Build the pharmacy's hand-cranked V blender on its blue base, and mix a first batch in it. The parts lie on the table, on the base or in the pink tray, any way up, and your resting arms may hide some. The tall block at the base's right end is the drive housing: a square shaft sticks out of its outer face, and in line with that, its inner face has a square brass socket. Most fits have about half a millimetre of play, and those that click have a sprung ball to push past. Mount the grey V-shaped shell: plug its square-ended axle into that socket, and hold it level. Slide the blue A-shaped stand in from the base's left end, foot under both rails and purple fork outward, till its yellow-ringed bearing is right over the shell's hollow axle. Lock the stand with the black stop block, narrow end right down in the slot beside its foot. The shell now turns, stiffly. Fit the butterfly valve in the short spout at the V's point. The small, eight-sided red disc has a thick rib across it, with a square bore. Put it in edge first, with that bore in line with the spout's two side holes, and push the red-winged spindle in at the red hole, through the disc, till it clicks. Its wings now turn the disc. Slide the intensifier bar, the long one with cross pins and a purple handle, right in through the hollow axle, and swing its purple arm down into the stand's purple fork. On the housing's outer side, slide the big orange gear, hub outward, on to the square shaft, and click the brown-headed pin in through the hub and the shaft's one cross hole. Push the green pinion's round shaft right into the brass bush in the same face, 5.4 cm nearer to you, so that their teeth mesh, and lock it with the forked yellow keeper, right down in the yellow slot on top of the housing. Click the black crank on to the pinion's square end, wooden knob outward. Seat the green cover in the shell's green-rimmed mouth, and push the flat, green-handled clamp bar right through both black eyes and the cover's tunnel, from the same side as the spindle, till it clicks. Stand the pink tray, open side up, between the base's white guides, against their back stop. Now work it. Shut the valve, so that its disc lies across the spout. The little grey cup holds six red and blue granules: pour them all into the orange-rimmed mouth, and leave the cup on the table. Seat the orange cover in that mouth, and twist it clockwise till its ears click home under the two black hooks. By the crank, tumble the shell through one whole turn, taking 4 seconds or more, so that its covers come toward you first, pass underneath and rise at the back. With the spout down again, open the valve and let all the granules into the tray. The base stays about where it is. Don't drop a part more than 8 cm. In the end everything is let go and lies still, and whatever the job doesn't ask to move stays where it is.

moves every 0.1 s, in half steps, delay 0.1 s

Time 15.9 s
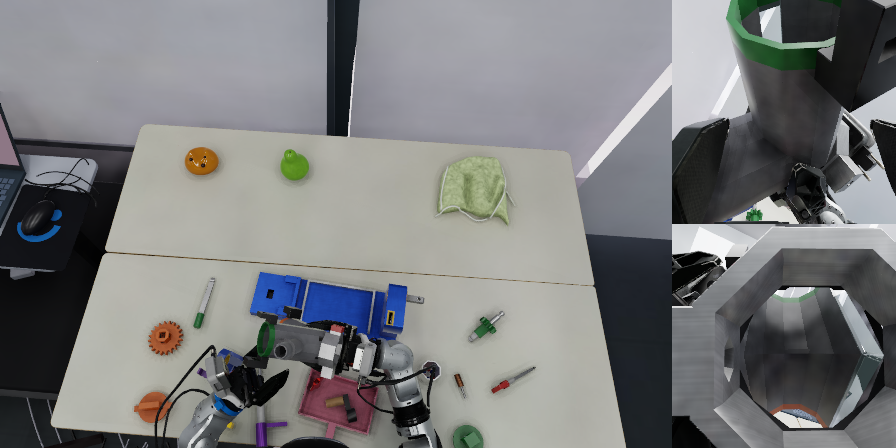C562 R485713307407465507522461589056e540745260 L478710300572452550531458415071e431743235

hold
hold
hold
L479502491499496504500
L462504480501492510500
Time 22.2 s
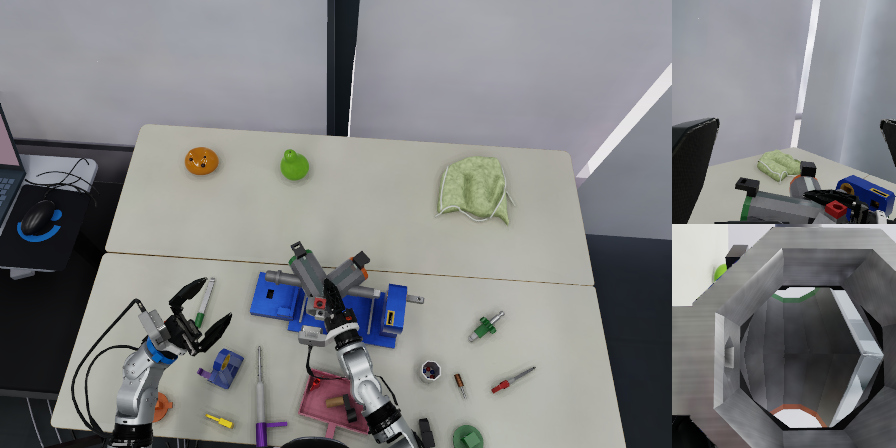C562 R497739344465499594498400498056e533746260 L451698321571464560561489421081e417725249

R508504499
R506504501
R506504501
R506504501
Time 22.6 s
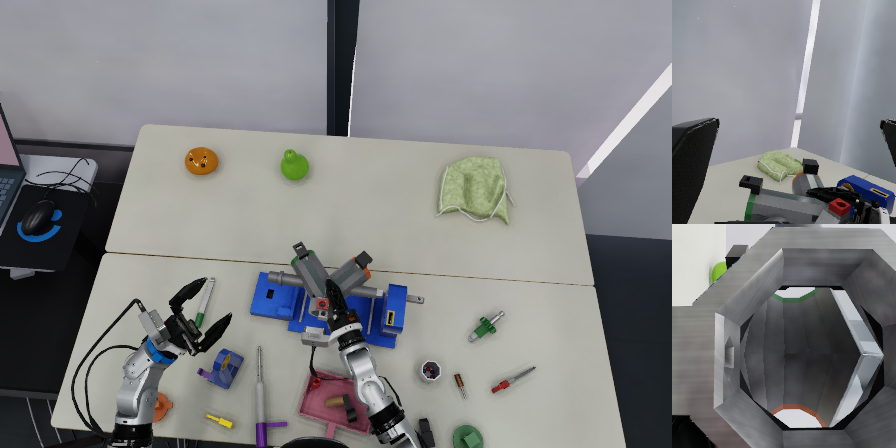C562 R497739344464499593498400498056e534746260 L451698321571464560561489421081e417725249

R506504501
R504504501
hold
hold
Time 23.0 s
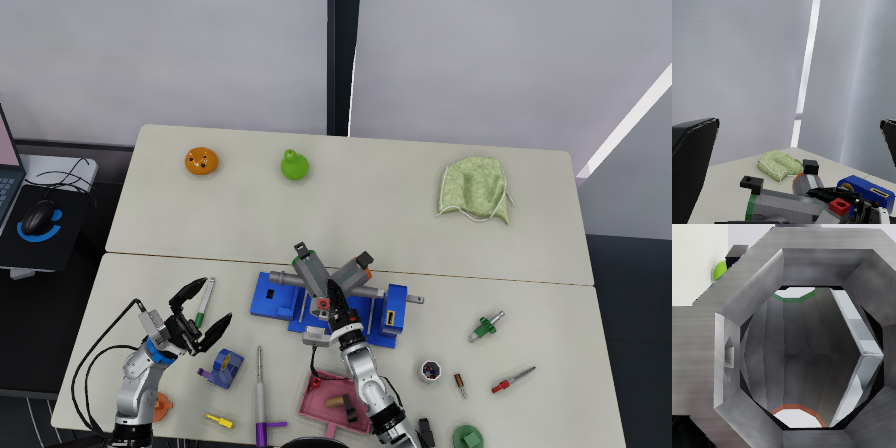C562 R497739344464500593499400499056e535746260 L451698321571464560561489421081e417725249

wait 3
R502500500
R504500499
R506500499
R506500499
R508500499
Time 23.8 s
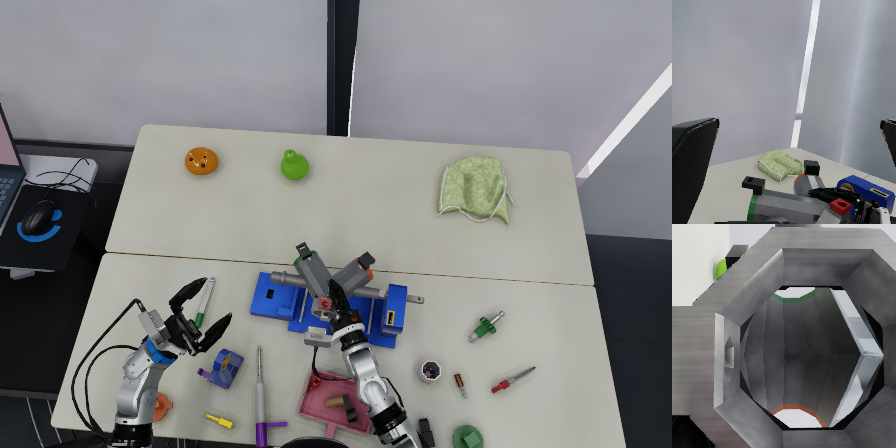C562 R499740344465500594499400500056e536746259 L451698321571464560561489421081e417725249

R510500497
R512498498
R512498498
R514498498
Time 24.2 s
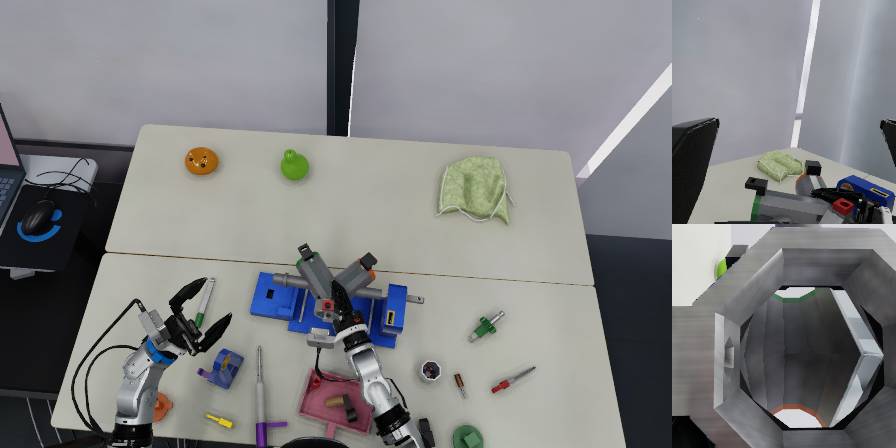C562 R499740343463500593499400500056e537746259 L451698321571464560561489421081e417725249

R518498499
R520498501
R500500500500500500490
R500500500
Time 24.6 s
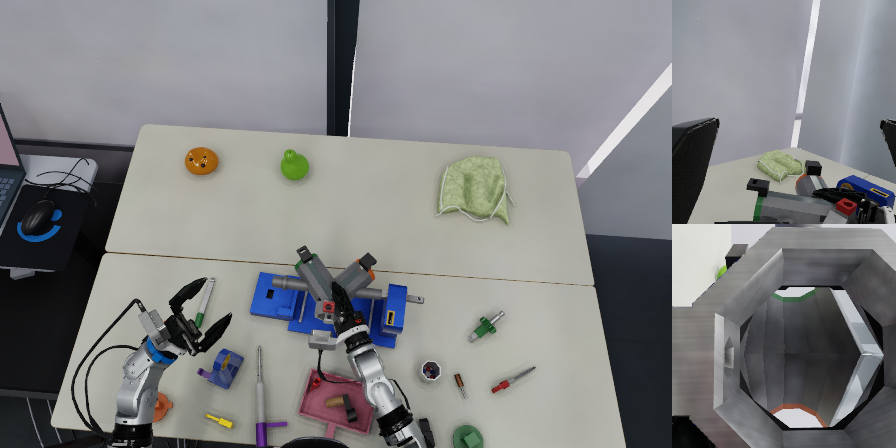C562 R499740342461500592499400500056e537746258 L451698321571464560561489421081e417725249

hold
hold
R505500505500504500490
R505498507502508500490
R511500508502510500490
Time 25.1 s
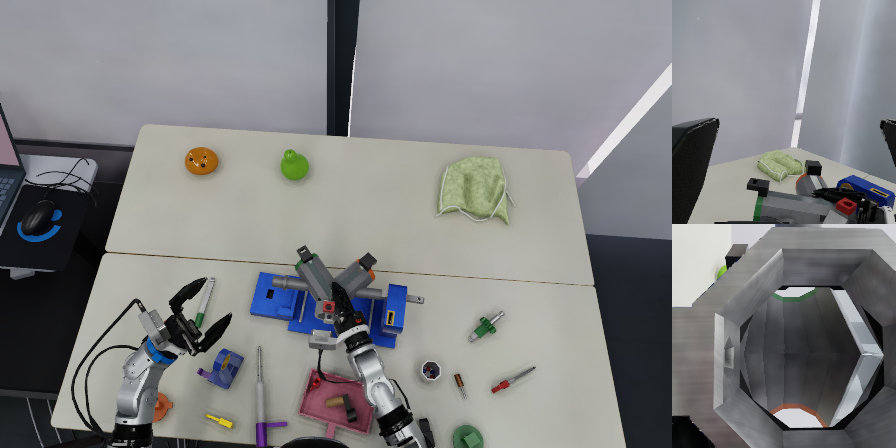C562 R500740342462500593500400500056e537746258 L451698321571464560561489421081e417725249

R518502505502508498490
R518502503502506498490
R522502501502506498490
R526502502500506498490
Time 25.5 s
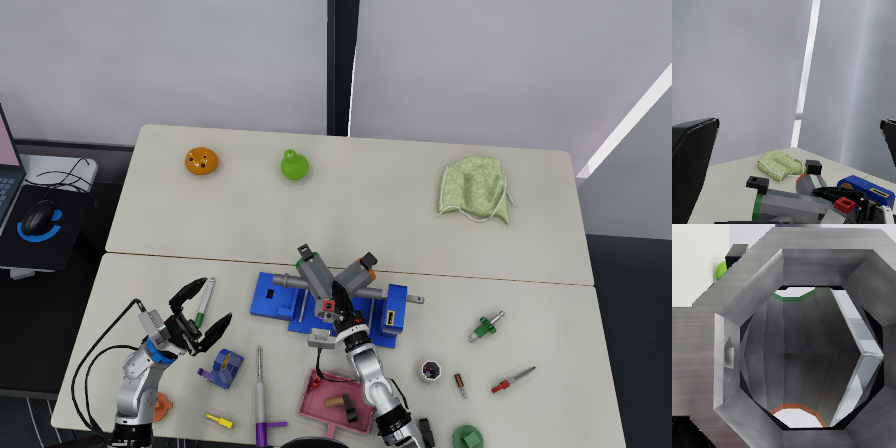C562 R500740343463500593500400500056e537746259 L451698321571464560561489421081e417725249

R526502502500506500490
R528500504500508500490
R527500506502510500490
R527502506502510500490
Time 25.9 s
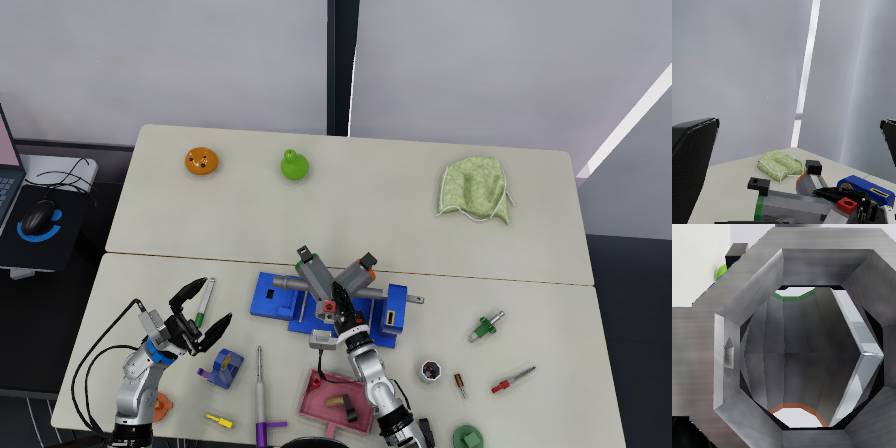C562 R500740342461500592499400500056e538746258 L451698321571464560561489421081e417725249

R529502506502512500490
R529502506500512500490
R529502506500512500490
R529502506500512500490
R529502506502512500490
R529502506502512500490
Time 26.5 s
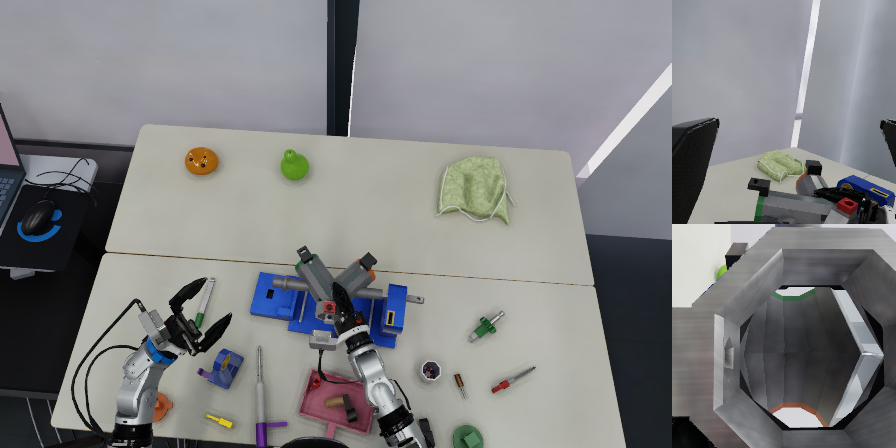C562 R500740342461500592499400500056e538746258 L451698321571464560561489421081e417725249

R529502506502512500490
R529502508500512500490
R529502508500512500490
R529504508500512500490
R523504507500512498490
R517504509501512496490
R511506508501512494490
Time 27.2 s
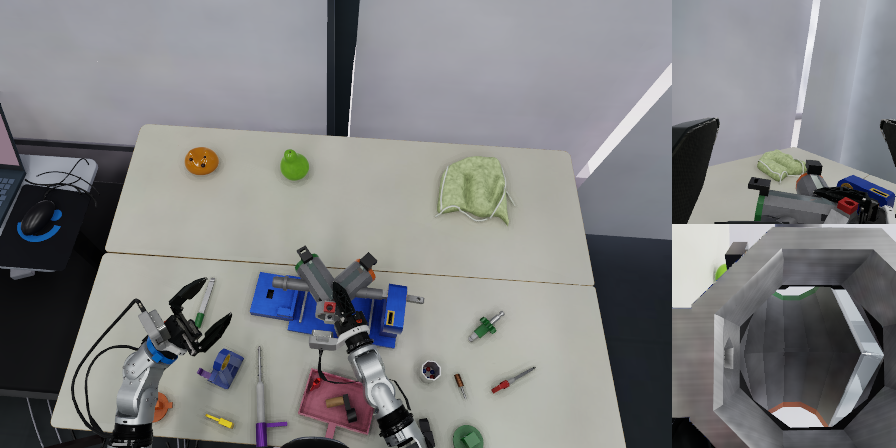C562 R500740342462500593500400500056e537746258 L451698321571464560561489421081e417725249

R507506507501510494490
R513502506503510496490
R521500505504510501490
R527498506506510503490
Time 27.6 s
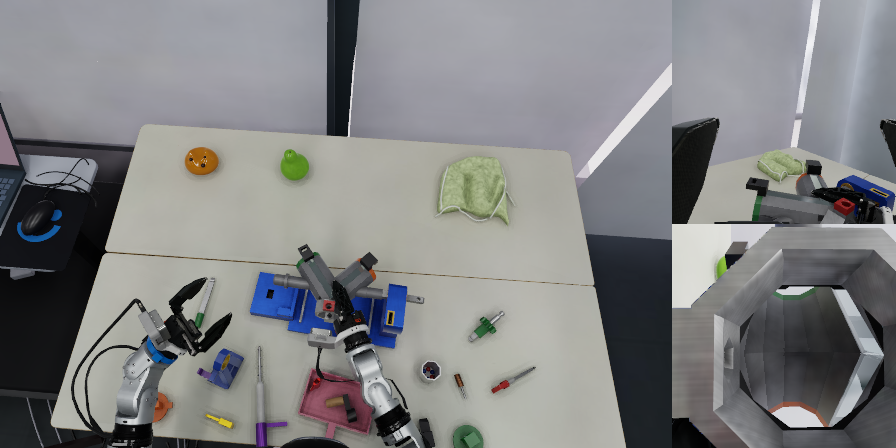C562 R500740343465500594498400500056e536746258 L451698321571464560561489421081e417725249

R525498506506510503490
R530500502504508503490
R535500499502504502490
R533502499
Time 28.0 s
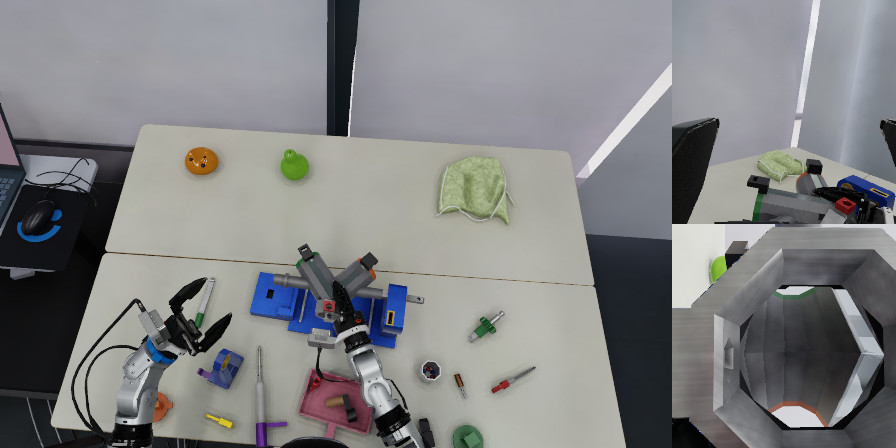C562 R500740342463498593499400498056e537746258 L451698321571464560561489421081e417725249

R534504505496510499490
R535508511493516495490
R537506511492518499490
R536500513496520501490
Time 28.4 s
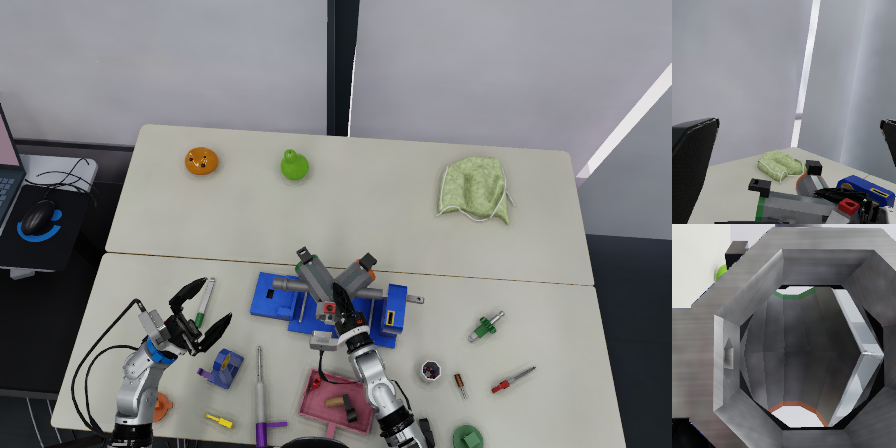C562 R502740343465501594499400501056e538746258 L451698321571464560561489421081e417725249

R529498506502512502490
R520500499504502501490
R518500499
R518500501
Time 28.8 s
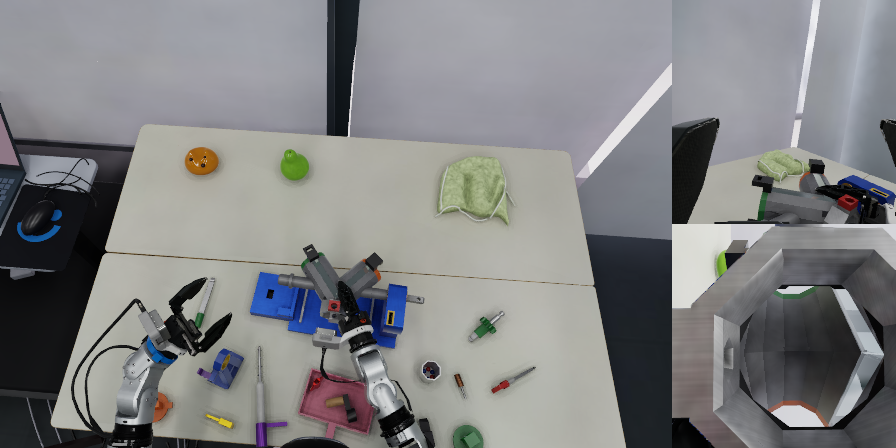C562 R503740342464500593499400500056e538746258 L451698321571464560561489421081e417725249

R520500505502506500490
R520502505502508500490
R520502505502508500490
R520502505500508500490
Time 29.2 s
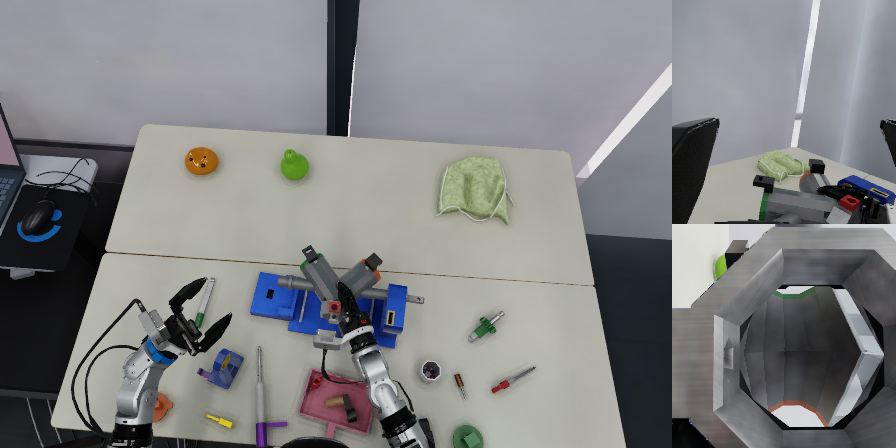C562 R503740342464499593500400499056e539746257 L451698321571464560561489421081e417725249

R520502505500508500490
R520502505500508500490
R520502505500508500490 L492510485499494506500
R520502505500508500490 L486520468498490514500
R520502505500508500490 L479530447499484522500
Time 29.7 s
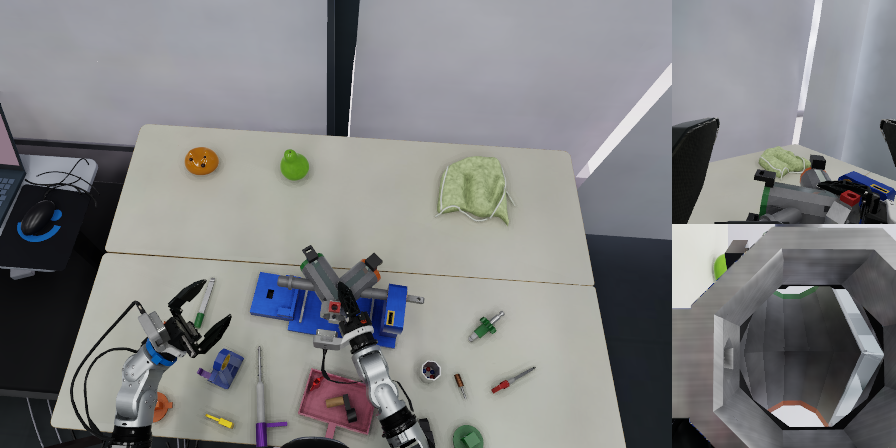C562 R503740342464499593500400499056e538746257 L449702318570470564565490424081e417724242

R520502505500508500490 L477528436500480526500
R520502505500508500490 L474544428493476531460
R520502505500508500490 L475552424489476535460
R520502505500508500490 L477578420478474539468
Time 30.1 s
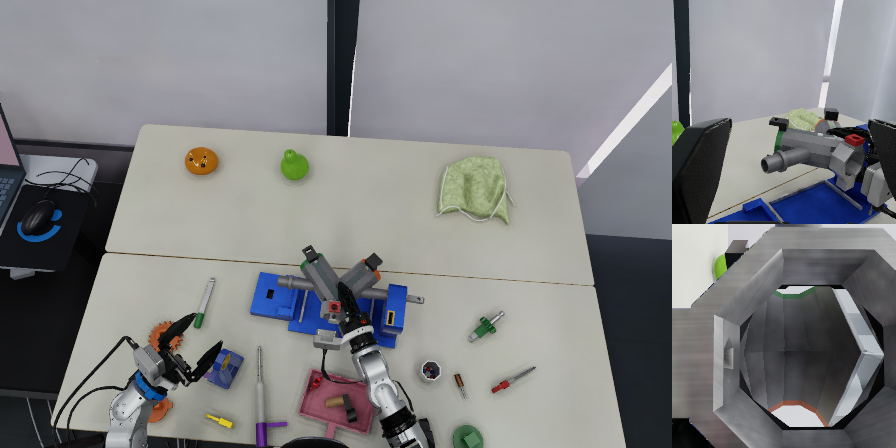C562 R503740342464499593500400499056e538746257 L444711307565485574575495434049e419723228

R520502505500508500490 L480598418470474542488
R520502505500508500490 L485616425459476543500
R520502505500508500490 L489624434454478542500
R520502505500508500490 L493626450452480536500
